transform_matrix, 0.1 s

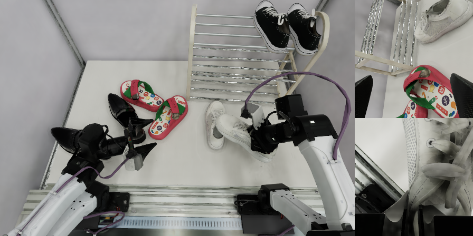R 168 -245 190, 28 40 -87, 74 -67 -8, 6. L 195 113 221, 29 -95 -12, -57 -8 -82, 87. Camera -119 15 861, 51 1 -86, 2 -100 -1
right matrix: 0.619 0.736 0.276 0.168 0.619 -0.673 0.405 -0.245 0.484 -0.079 -0.872 0.190; gripper: 0.006
left matrix: -0.765 -0.572 0.295 0.195 -0.308 -0.078 -0.948 0.113 0.566 -0.816 -0.117 0.221; gripper: 0.087

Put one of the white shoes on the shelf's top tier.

right matrix: 0.387 0.907 0.169 0.159 0.734 -0.414 0.538 -0.221 0.558 -0.084 -0.825 0.208; gripper: 0.000
left matrix: -0.905 -0.409 0.115 0.178 -0.151 0.058 -0.987 0.092 0.397 -0.911 -0.114 0.210
